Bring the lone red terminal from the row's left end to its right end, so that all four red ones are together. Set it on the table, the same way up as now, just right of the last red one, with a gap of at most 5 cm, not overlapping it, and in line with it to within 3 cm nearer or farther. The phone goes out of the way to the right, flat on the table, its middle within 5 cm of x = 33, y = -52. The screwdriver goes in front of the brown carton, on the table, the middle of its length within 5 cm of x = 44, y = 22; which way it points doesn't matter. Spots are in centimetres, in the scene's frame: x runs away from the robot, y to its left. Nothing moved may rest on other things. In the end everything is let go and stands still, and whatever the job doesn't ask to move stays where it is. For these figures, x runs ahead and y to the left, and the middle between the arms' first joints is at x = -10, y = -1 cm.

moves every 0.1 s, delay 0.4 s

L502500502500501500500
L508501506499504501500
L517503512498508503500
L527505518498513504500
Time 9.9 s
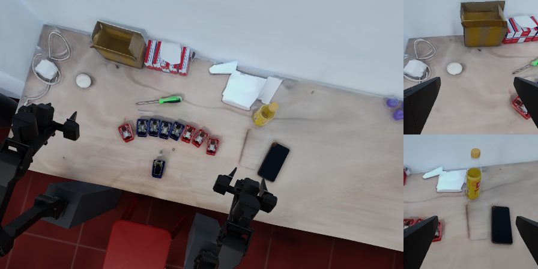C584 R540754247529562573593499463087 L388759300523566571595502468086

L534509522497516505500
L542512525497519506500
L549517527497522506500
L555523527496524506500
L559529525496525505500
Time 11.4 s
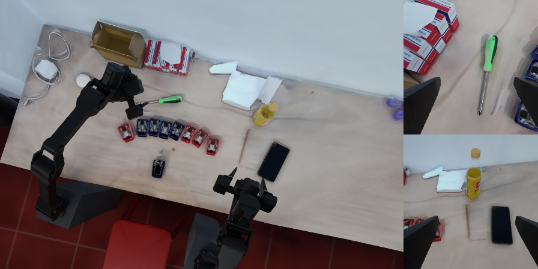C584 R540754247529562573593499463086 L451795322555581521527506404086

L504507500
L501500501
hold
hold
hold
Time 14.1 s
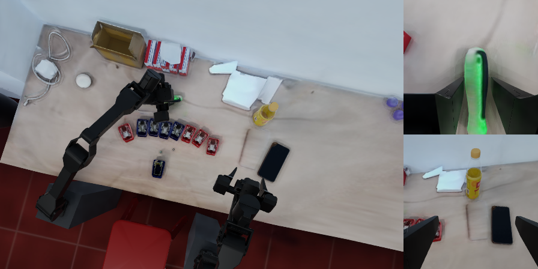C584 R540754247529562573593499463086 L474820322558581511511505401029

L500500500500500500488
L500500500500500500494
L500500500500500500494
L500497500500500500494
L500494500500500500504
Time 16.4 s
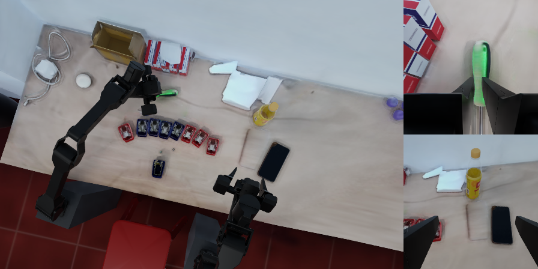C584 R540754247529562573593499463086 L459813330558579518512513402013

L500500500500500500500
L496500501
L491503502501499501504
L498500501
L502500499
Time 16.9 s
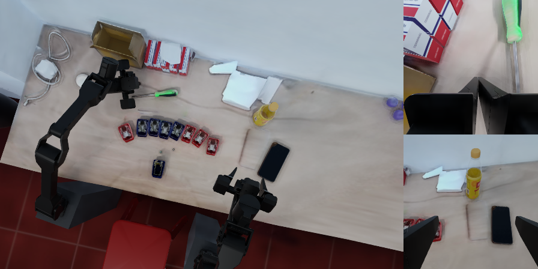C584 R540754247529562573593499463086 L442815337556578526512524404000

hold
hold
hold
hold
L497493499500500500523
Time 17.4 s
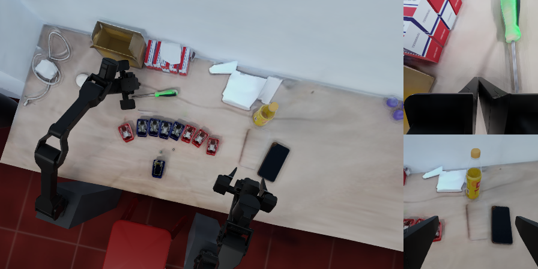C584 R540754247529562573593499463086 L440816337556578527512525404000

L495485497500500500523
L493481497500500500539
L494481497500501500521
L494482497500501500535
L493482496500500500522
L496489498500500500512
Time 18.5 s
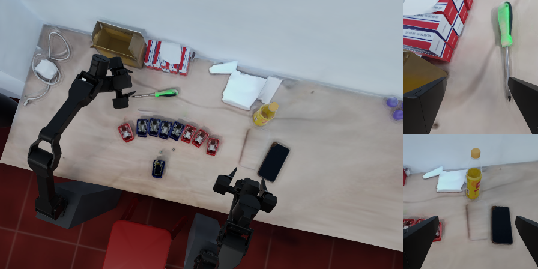C584 R540754247529562573593499463086 L436804336556578528512525404070

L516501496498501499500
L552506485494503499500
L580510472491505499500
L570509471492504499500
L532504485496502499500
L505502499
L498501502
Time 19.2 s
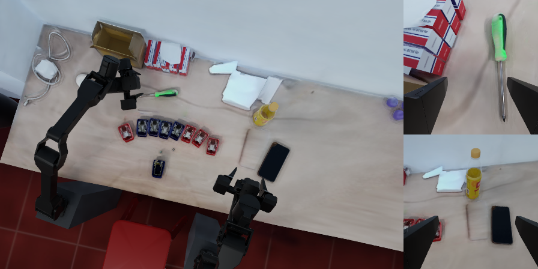C584 R540754247529562573593499463086 L444805334557579524511522403069

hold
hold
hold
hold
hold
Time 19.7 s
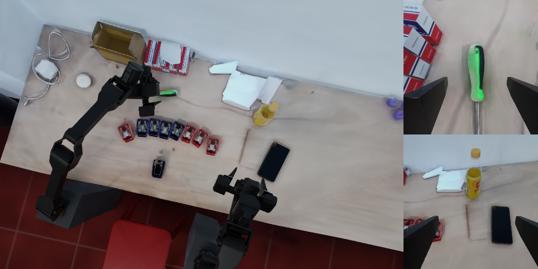C584 R540754247529562573593499463086 L462808326558580516507515401069

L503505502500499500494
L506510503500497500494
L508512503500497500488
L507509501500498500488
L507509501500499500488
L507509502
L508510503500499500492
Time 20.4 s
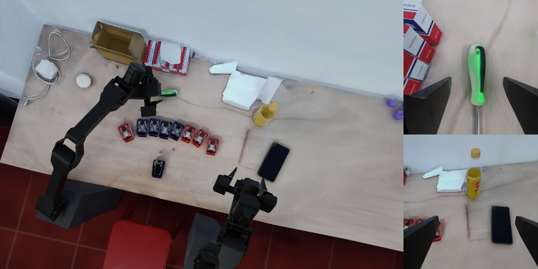C584 R540754247529562573593499463086 L463811327557580517509515402060

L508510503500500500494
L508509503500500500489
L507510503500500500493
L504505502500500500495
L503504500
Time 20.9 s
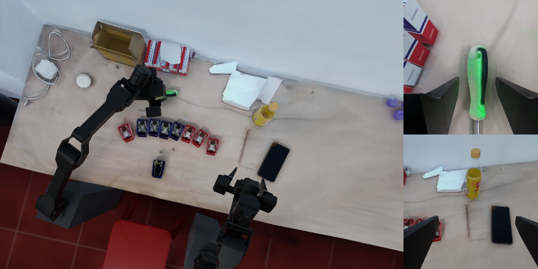C584 R540754247529562573593499463086 L467816328557580518511515402040

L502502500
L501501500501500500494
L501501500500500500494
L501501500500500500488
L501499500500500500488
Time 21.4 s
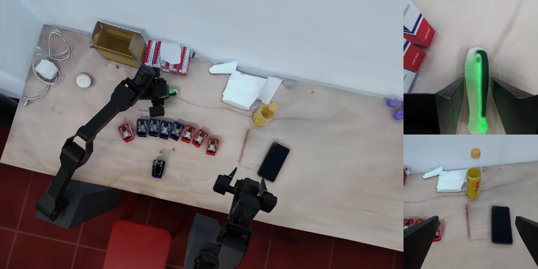C584 R540754247529562573593499463086 L469819329557580518511515402030

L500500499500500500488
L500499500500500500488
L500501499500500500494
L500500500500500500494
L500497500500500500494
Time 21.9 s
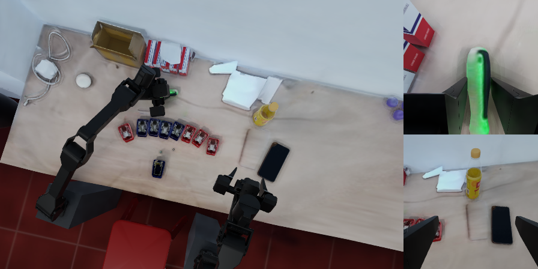C584 R540754247529562573593499463086 L469820329557580518511515402022

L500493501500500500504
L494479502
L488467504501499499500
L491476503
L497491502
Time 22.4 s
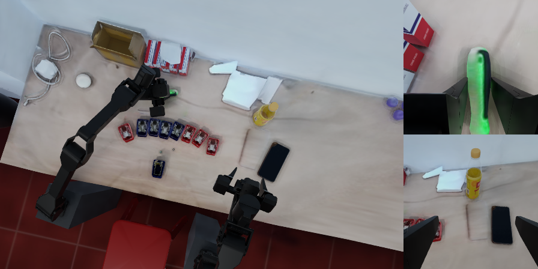C584 R540754247529562573593499463086 L469819329557580518511515402022

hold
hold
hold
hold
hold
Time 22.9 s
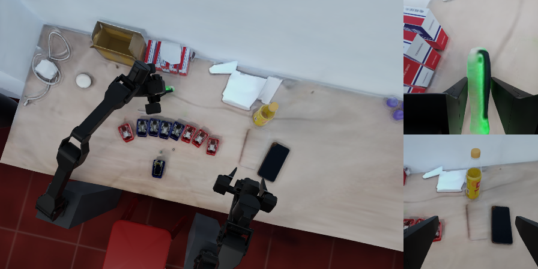C584 R540754247529562573593499463086 L466811330557580519512515402022

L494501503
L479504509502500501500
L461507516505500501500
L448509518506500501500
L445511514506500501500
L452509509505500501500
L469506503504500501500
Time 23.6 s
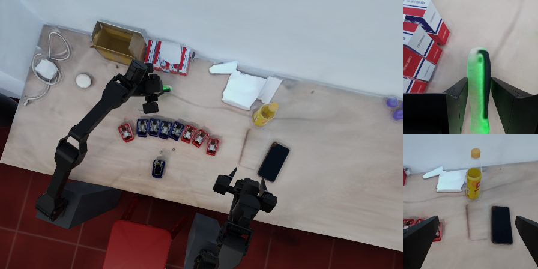C584 R540754247529562573593499463086 L461812332557580520511517402022

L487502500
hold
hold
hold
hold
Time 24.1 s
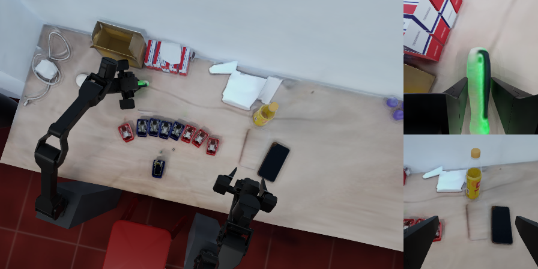C584 R540754247529562573593499463086 L440816337556579527511525404022

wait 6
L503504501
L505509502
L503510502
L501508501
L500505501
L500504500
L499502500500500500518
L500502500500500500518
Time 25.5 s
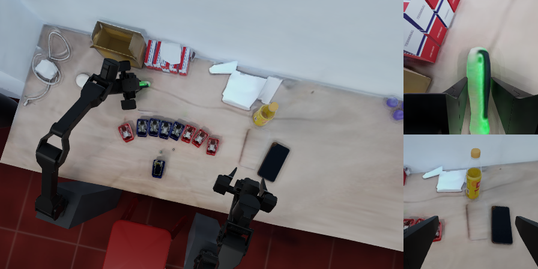C584 R540754247529562573593499463086 L441818337556578527511526404022

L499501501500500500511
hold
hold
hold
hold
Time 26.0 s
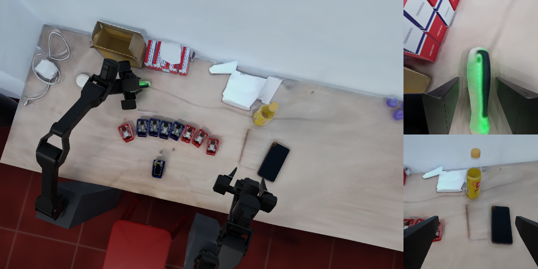C584 R540754247529562573593499463086 L441819338556578528511526404041

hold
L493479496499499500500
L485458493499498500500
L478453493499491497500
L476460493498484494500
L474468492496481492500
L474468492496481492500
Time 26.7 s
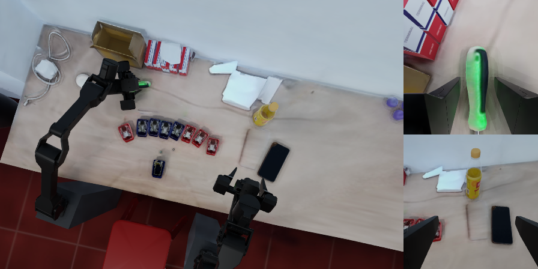C584 R540754247529562573593499463086 L440818337556579527511525404039

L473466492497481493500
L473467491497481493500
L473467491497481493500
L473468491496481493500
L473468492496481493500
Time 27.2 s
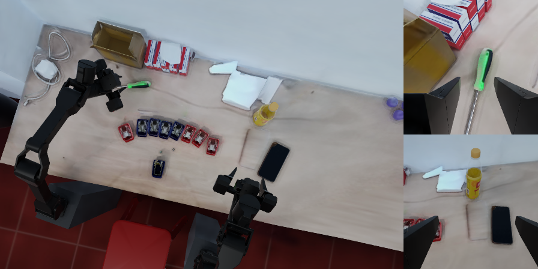C584 R540754247529562573593499463086 L427796333554575539539518410039

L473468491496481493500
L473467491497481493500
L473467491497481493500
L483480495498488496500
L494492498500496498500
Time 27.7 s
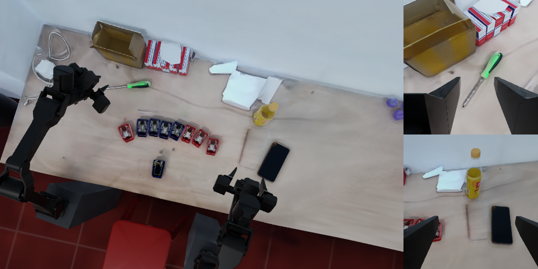C584 R540754247529562573593499463086 L413780329547572551568507427039

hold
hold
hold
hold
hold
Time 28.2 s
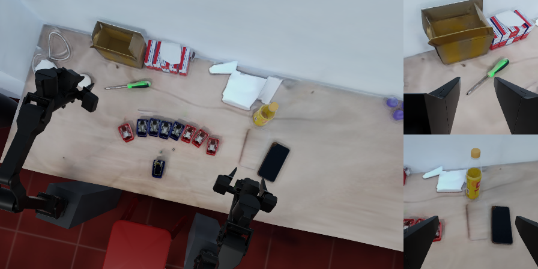C584 R540754247529562573593499463086 L404770327540571558582499443039

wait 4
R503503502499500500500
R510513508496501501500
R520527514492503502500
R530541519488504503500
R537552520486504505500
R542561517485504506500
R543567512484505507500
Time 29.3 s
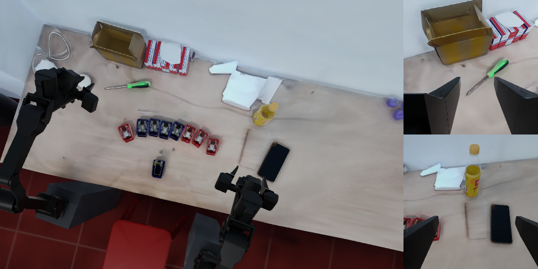C584 R543758249529565570592499462086 L405770327541570558582500443039

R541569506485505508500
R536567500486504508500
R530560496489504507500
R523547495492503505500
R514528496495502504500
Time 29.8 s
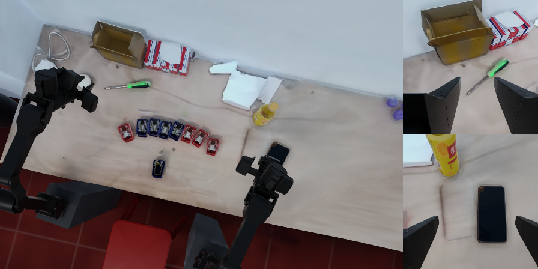C584 R562788256526584548589498455086 L405770327541570558582500443039

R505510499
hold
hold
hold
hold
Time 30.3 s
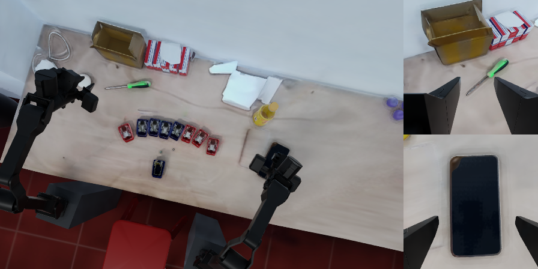C584 R573812253519592533587500451086 L405770327541570558582500443039

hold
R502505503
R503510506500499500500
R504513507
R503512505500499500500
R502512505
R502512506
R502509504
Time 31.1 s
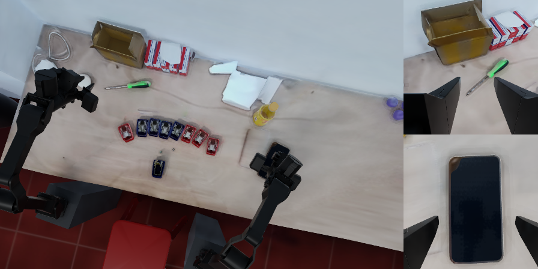C584 R574814255519593533587500451086 L405770327541570558582500443039

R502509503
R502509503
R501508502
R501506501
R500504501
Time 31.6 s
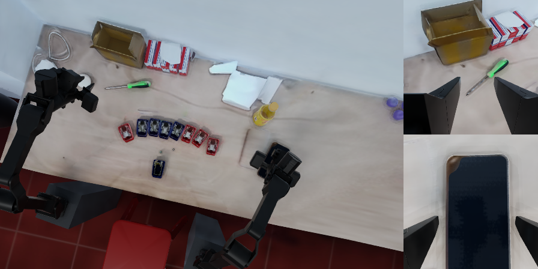C584 R575819257518592533588500452086 L405770327541570558582500443039

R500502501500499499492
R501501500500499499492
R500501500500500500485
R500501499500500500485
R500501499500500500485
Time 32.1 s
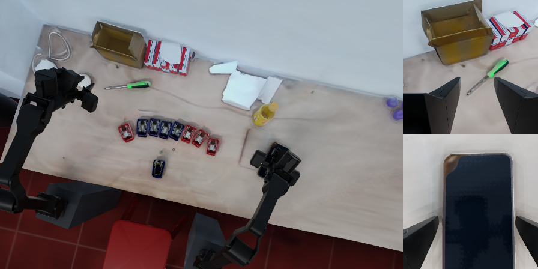C584 R576822258518592534588500452084 L405770327541570558582500443039

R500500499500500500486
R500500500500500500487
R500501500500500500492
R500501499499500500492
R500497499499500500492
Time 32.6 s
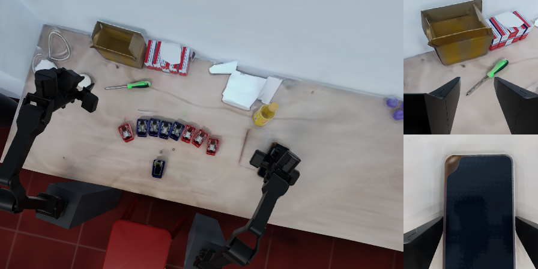C584 R575822258519592534588500453073 L405770327541570558582500443039

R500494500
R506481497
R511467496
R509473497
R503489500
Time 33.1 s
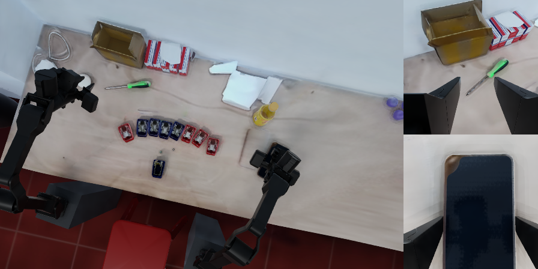C584 R575822258518593533588500453073 L405770327541570558582500443039

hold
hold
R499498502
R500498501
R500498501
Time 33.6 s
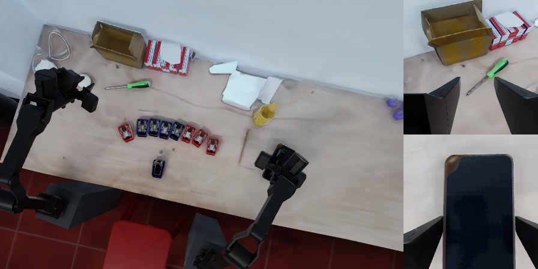C584 R579814256518593533588499452073 L405770327541570558582500443039

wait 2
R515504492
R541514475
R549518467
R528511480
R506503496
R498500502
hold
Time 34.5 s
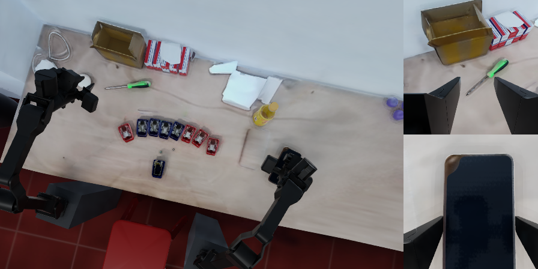C584 R588817250518592533588500453073 L405770327541570558582500443039

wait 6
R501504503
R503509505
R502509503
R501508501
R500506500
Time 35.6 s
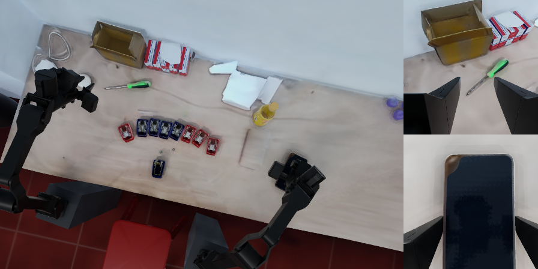C584 R592819248518593533588500453073 L405770327541570558582500443039

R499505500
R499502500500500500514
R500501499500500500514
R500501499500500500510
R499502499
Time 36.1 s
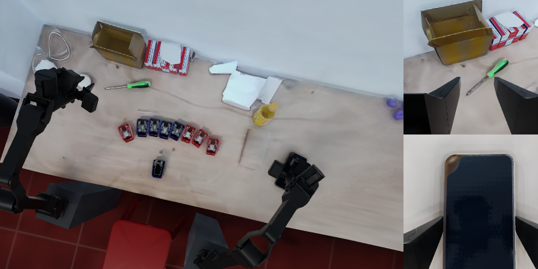C584 R593822249518592534588500453073 L405770327541570558582500443039

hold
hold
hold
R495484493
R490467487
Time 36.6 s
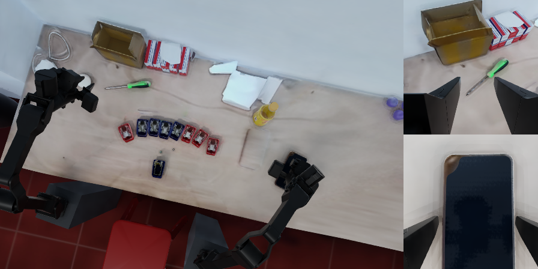C584 R593822249519592534588500453086 L405770327541570558582500443039

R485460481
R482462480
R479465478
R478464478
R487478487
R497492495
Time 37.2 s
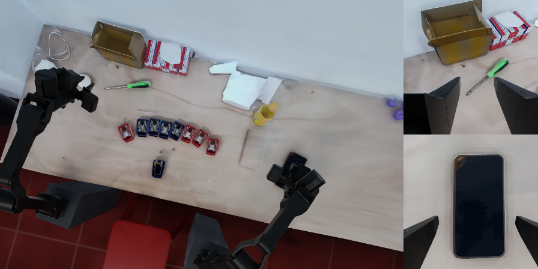C584 R588811243519592534588500453086 L405770327541570558582500443039

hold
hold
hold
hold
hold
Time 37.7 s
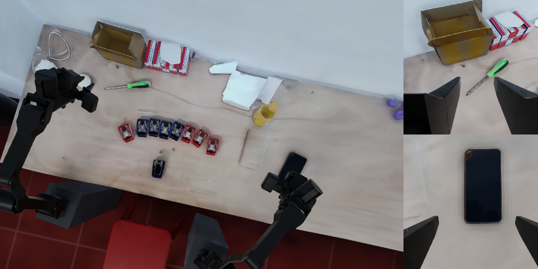C584 R582800237519592534588500453086 L405770327541570558582500443039

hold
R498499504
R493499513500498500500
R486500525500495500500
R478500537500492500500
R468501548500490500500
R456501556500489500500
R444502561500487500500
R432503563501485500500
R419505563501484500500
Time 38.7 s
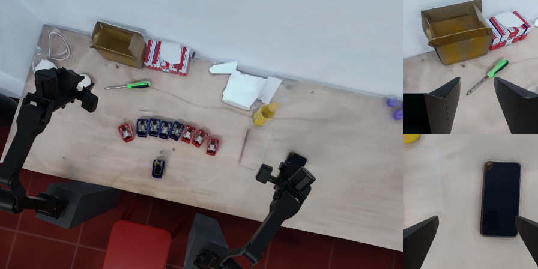C584 R575800249516592536592499461086 L405770327541570558582500443039

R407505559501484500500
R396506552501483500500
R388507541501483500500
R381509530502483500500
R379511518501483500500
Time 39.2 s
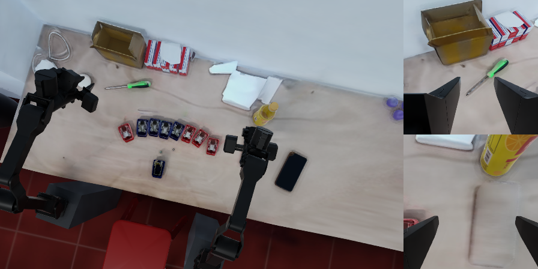C584 R542802280506592539599500485086 L405770327541570558582500443039

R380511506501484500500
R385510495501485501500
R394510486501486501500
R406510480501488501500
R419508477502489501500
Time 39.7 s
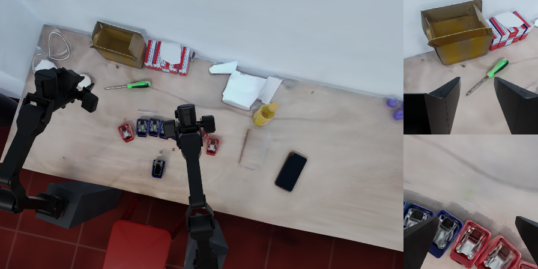C584 R484807297494591541599499515086 L405770327541570558582500443039

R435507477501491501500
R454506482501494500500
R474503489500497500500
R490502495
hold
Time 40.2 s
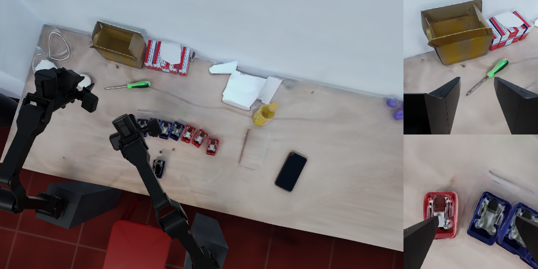C584 R436812289484590540593500537086 L405770327541570558582500443039

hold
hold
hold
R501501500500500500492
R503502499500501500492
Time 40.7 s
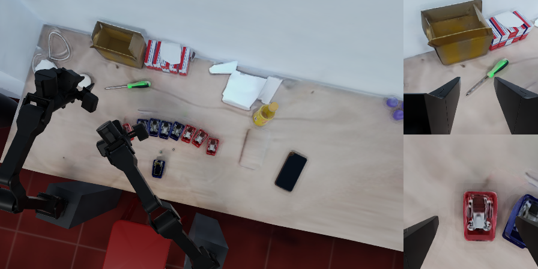C584 R426813285482590540591500541086 L405770327541570558582500443039

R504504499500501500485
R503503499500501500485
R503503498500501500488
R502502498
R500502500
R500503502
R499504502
